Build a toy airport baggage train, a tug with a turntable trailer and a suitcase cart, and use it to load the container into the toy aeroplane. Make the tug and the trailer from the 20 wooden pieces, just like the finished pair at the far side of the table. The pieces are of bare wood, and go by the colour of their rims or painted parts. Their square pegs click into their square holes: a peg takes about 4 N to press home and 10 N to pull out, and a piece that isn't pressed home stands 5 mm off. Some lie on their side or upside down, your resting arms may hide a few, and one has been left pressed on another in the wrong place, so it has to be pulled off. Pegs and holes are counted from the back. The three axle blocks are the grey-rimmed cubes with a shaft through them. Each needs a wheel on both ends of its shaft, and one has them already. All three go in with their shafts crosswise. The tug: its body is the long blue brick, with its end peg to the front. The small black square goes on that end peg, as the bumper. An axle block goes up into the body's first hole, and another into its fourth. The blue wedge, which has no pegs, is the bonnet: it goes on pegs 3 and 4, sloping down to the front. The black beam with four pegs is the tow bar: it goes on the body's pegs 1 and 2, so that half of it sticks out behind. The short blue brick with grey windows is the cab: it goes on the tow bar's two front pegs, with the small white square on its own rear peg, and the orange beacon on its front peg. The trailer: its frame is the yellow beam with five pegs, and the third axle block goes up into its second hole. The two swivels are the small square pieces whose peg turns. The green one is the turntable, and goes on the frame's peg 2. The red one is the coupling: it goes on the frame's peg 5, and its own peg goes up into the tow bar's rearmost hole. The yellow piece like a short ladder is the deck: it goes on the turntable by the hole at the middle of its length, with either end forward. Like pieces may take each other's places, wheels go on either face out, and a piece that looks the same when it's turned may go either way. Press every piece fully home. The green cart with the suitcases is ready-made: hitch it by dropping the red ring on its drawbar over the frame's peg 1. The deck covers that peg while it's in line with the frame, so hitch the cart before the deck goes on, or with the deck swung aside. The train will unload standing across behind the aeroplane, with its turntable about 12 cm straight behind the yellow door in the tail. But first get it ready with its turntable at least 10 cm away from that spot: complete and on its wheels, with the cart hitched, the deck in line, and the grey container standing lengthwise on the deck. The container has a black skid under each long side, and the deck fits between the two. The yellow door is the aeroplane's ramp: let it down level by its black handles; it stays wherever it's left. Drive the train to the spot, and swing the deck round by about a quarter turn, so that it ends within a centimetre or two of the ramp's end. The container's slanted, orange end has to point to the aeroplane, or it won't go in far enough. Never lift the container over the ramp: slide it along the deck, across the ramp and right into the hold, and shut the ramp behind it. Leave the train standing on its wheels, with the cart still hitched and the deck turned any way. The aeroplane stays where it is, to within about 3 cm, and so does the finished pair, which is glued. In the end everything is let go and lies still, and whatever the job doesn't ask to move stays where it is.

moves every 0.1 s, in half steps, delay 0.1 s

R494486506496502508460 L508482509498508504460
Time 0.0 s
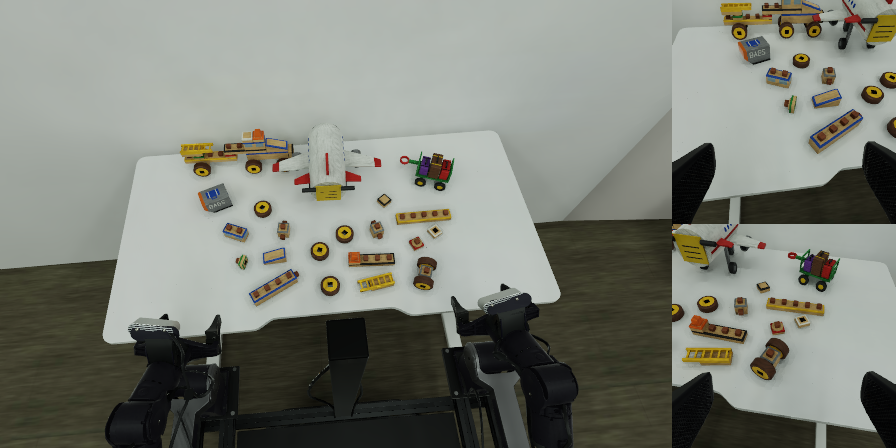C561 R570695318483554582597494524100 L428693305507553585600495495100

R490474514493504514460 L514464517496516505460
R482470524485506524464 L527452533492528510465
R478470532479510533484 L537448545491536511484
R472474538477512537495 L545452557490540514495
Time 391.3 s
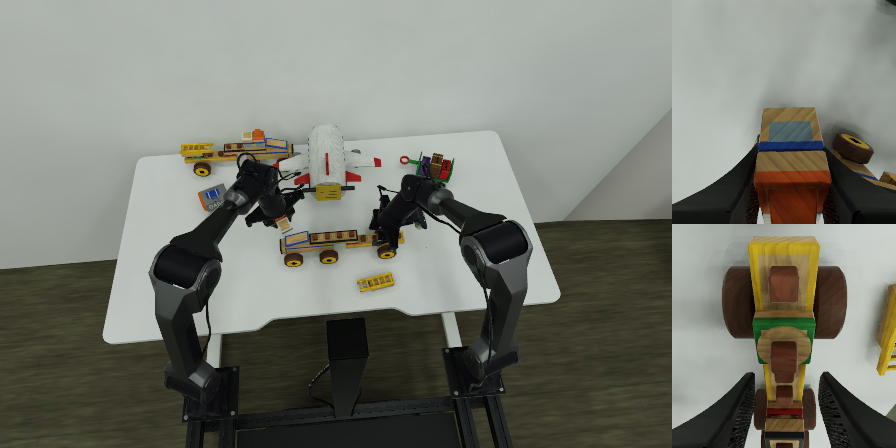C561 R524734374463593499510502400043 L465719378511598513586483548031

L542472491494454480490
L543472493494454480490
L543474493493456478490
L543474493491456479490
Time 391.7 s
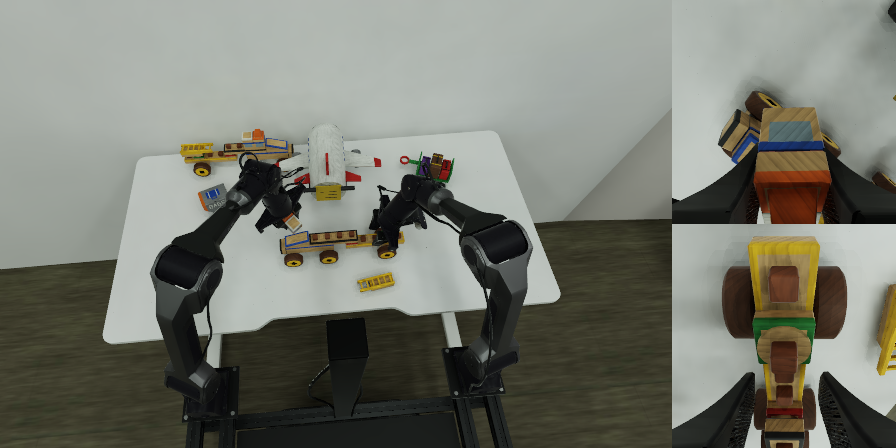C561 R524734374463593499510502400043 L469718377516598513569479570031

L542476491491456479490
L542476491490456481490
L544480490490456481490
L544480490487456480490
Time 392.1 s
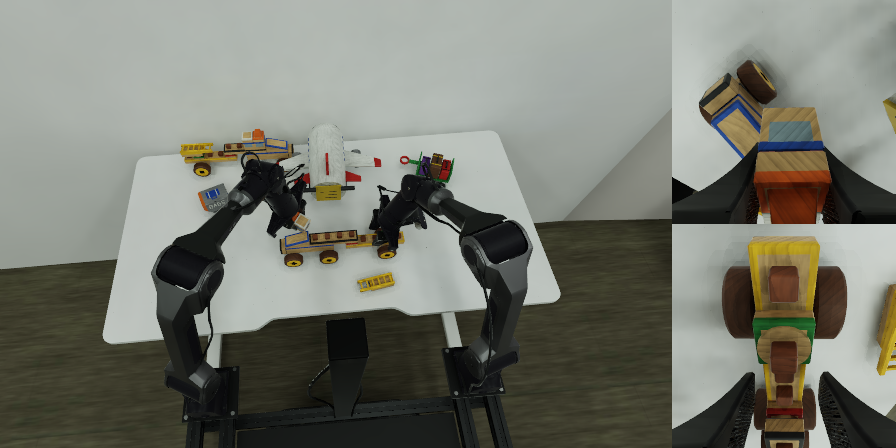C561 R524734374463593499510502400043 L474717376521597512546479586031

L544482490487456480490
L544484487485456481490
L544488487483456482490
L544492487483456482490
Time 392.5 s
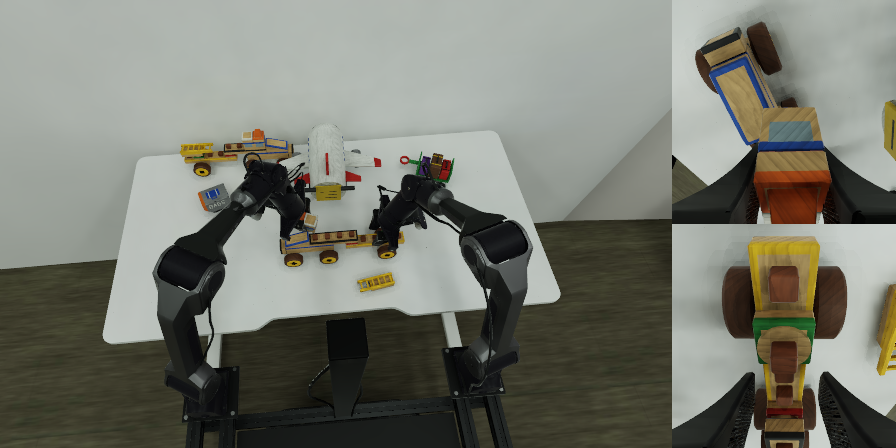C561 R524734374463593499510502400043 L479716374526596511521484596031

L543494489483460482490
L536494493488472486490
L531498492491482489490
L526502492493488493490
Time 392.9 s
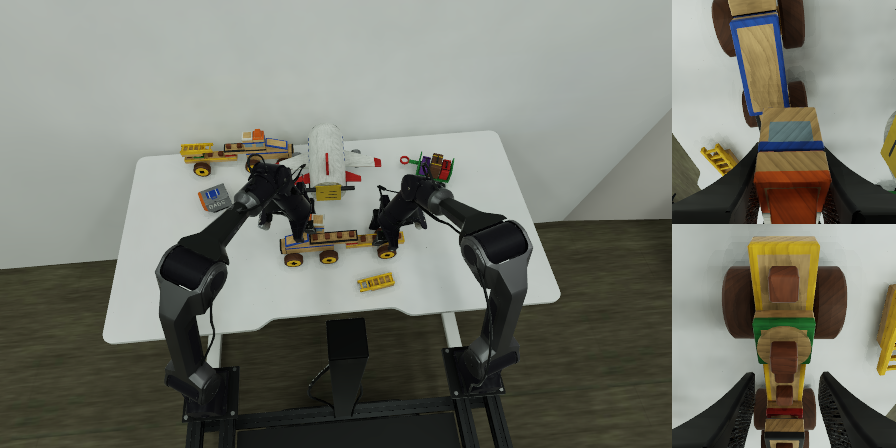C561 R524734374463593499510502400043 L483716373530595508500492600031

L525504491496490493490
L525506491496490493490
L522506490494490492490
L522504490493490493490
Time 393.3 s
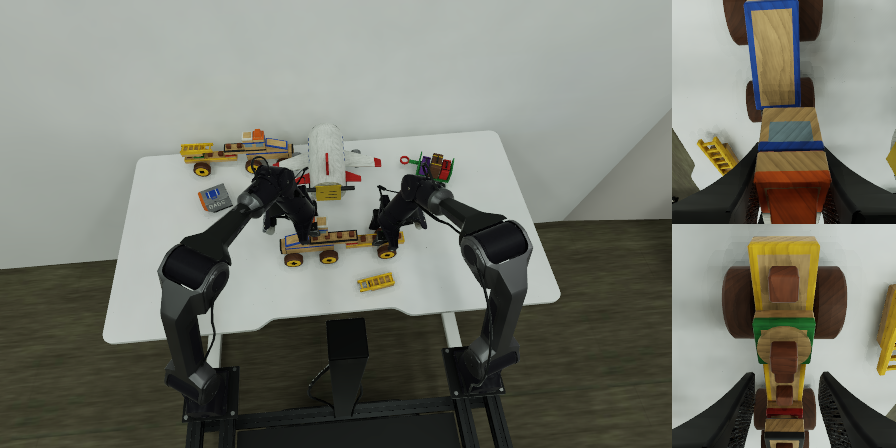C561 R524734374463593499510502400043 L485718371531595507493495600031

L517500493497494495490
L515498497
L513496498
L512496497
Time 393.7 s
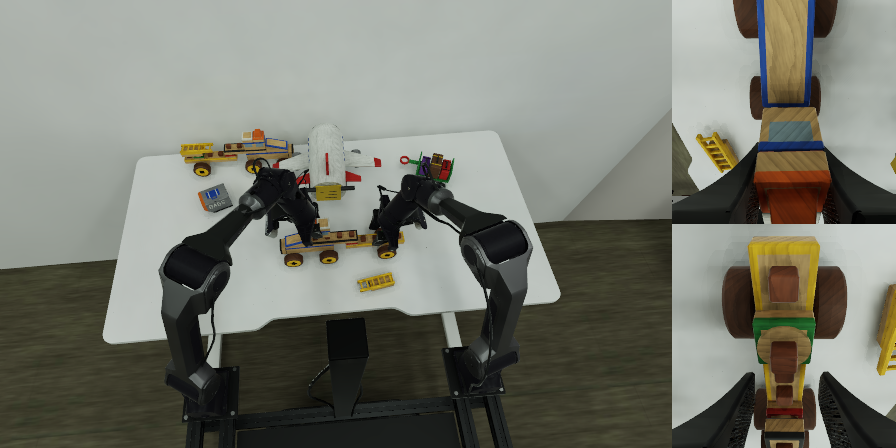C561 R524734374463593499510502400043 L486719371532595506489497599031

L512496497
L512494497
L509494499
L506494498
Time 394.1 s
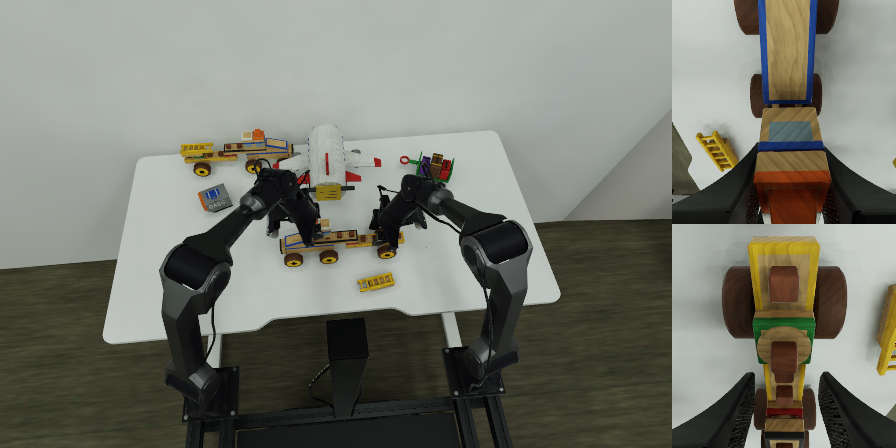C561 R524734374463593499510502400043 L487719371532594506490497599031

L503496501
L503496501
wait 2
L504502502
L506508501501502502490
L507510503
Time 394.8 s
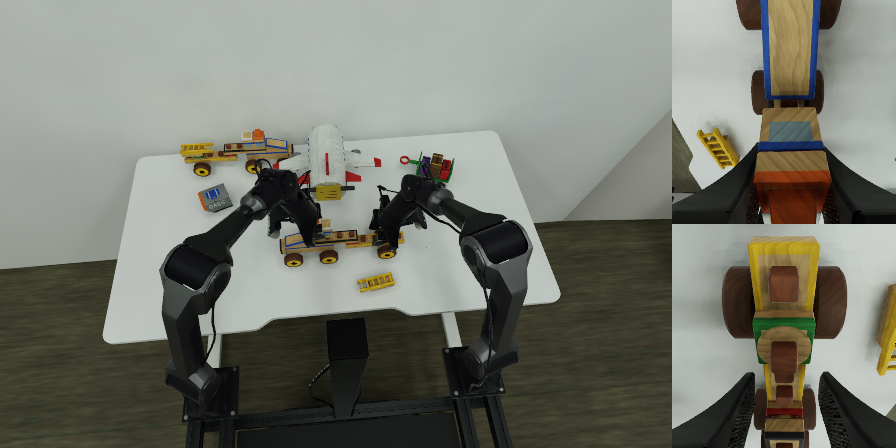C561 R524734374463593499510502400043 L488719370533594506490497599031

L504514502
L501518502
L499514503
L498512501
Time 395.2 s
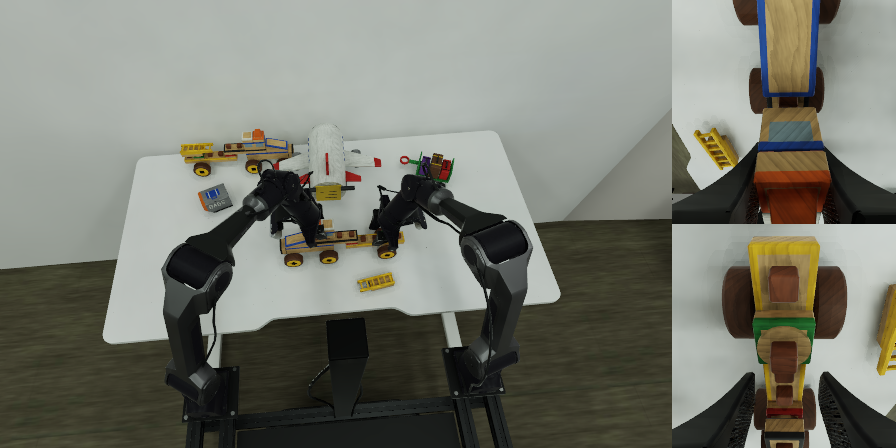C561 R524734374463593499510502400043 L489720371533594507490497599031

L497510499
L496510498
L496508498
L496508498
L497508499
L499506498
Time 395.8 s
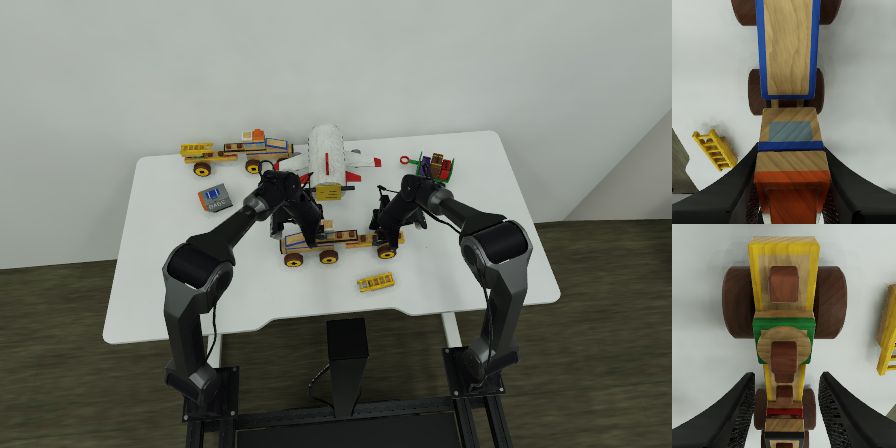C561 R524734374463593499510502400043 L489721371533594506490497599031

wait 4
L496500501
L492498503
L494498502
L494498502
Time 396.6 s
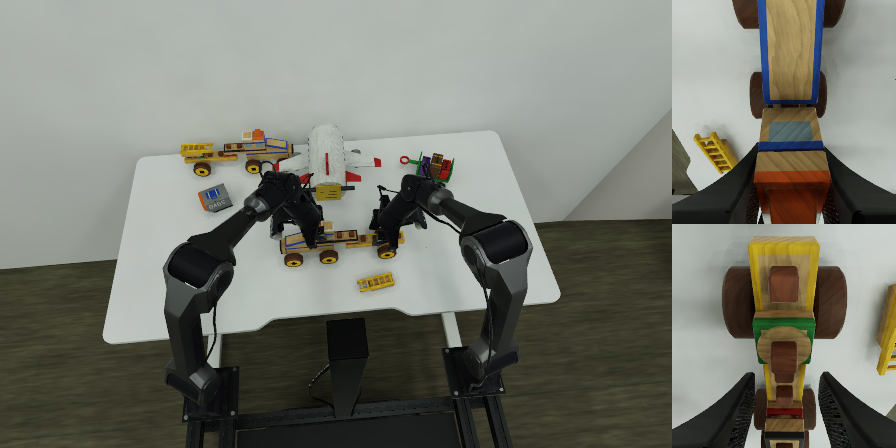C561 R524734374463593499510502400043 L488722370533594506490497599031

L495502503
L493506504
L493508504
L495510503
L495508503
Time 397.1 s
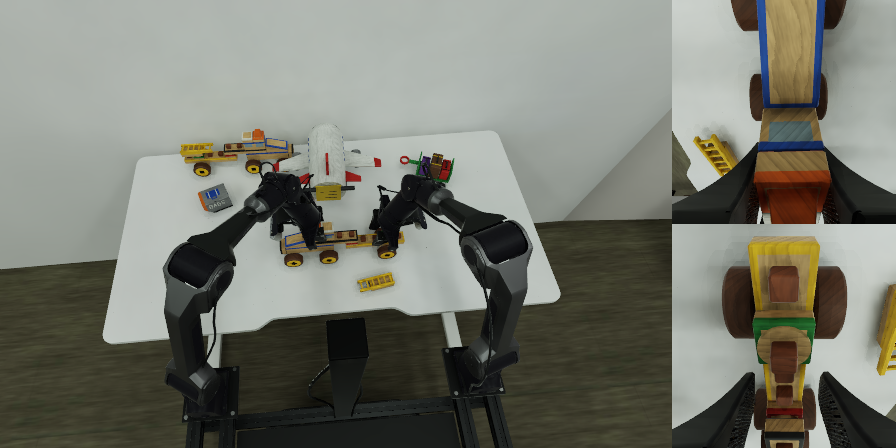C561 R524734374463593499510502400043 L488722370532594506491497600031

L497506502
L497502502
L497500502
L497500502
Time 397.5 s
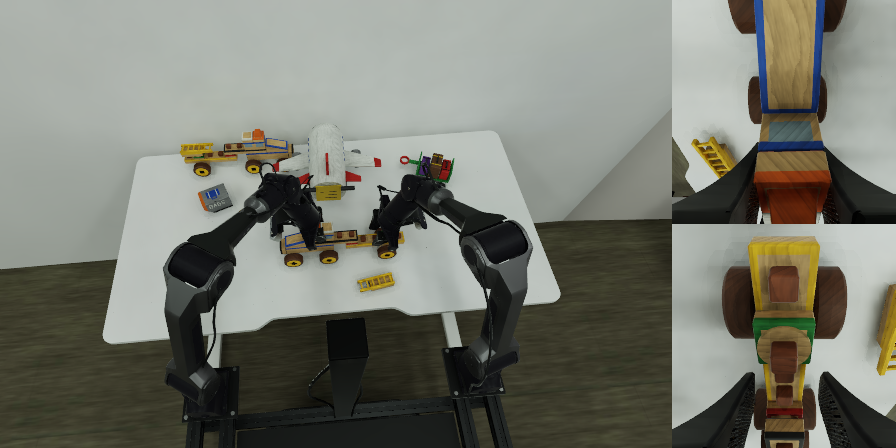C561 R524734374463593499510502400043 L488723370532594506491497600031

L497500502
hold
L495514496496498501490
L493528493493500504490
L494524492495500503490
L495530489493502504490
L493538486492502506490
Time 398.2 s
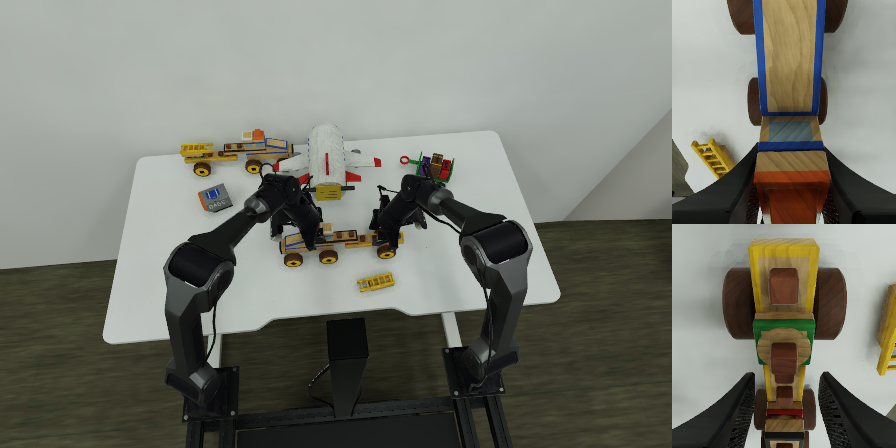C561 R524734374463593499510502400043 L488724370532594506491497600031

L491544482490502507490
L492542484490502507490
L491546482488502508490
L488550479487502509490
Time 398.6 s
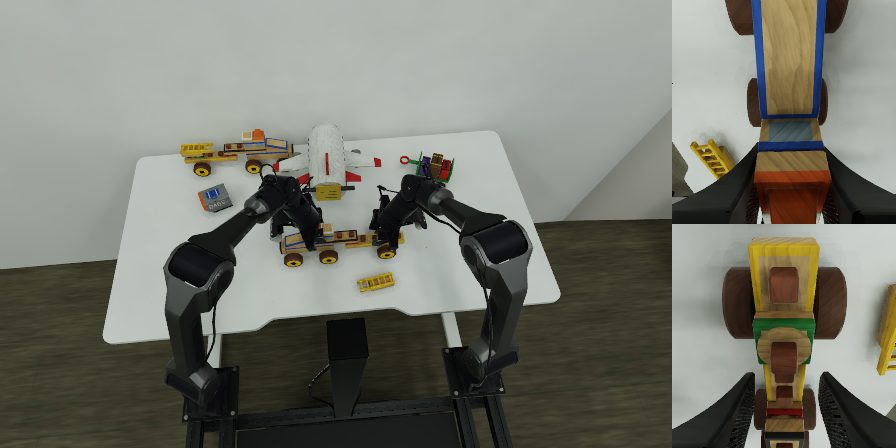C561 R524734374463593499510502400043 L488724370533594506491497600031

L486556478485502510490
L485560477485502510490
L485558477485502510490
L486558476485502510490
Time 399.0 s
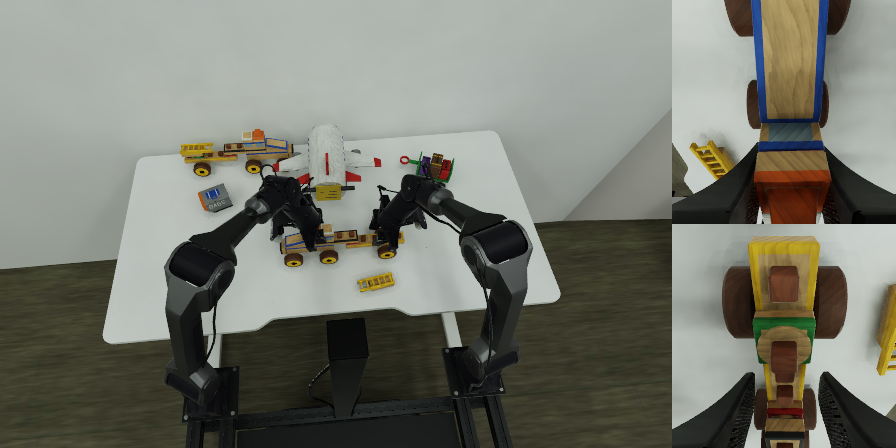C561 R524734374463593499510502400043 L488725370533594506491497600031

L485556477485502510490
L485556477485502510490
L485556477485502510490
L486556476485502510490
L486556476485502510490
L485556477486502512490
L486554478485502510490
R504474499504496499500 L496520491493500504490
R508446502512492499500 L504488502503500498490
R522436519520482494505 L503492501502500499514
R535440535527476490505 L500498500500500500513
R545458547529470483500 L490476499500500500510
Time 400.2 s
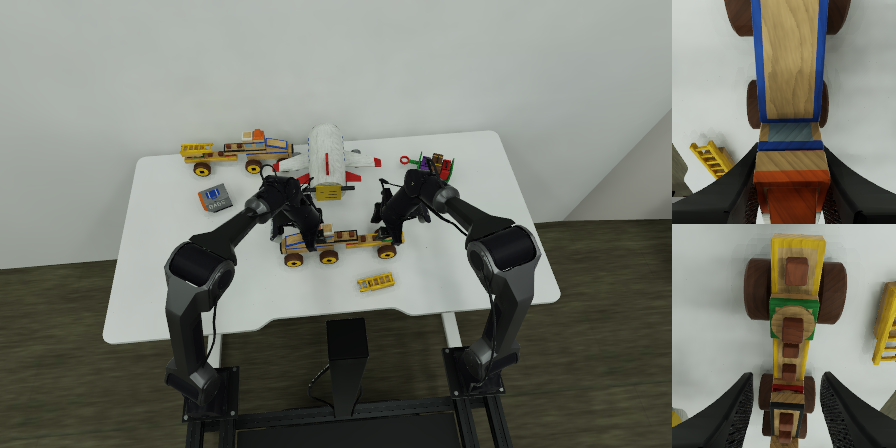C561 R526726376463593503515510402046 L488725370533594506491497600037

R550472551530468480500 L480452499
R550480553529466478500 L483456499
R551484555529466478500 L488464501
R550486558528466477500 L494480499
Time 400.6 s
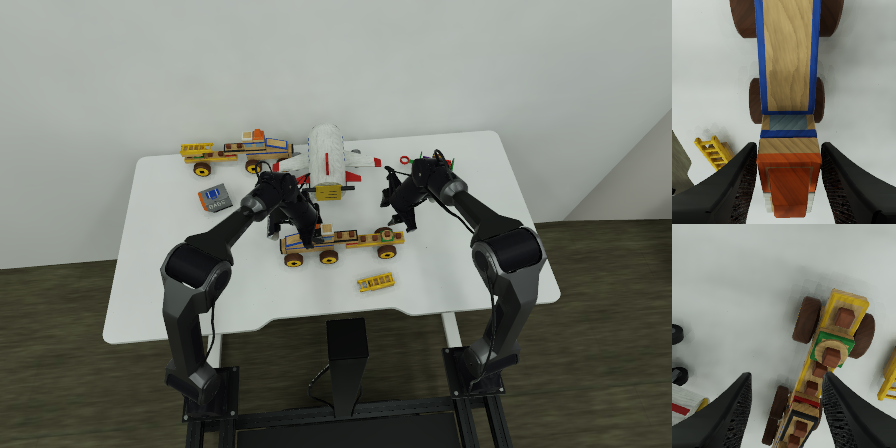C561 R534721384471595514533523408047 L486722371533594506490497599043

R551490560526466473500 L499484498
R553496558525466472500 L499486498
R554500560522466471500 L499486498
R554502560522466471500 L499488498
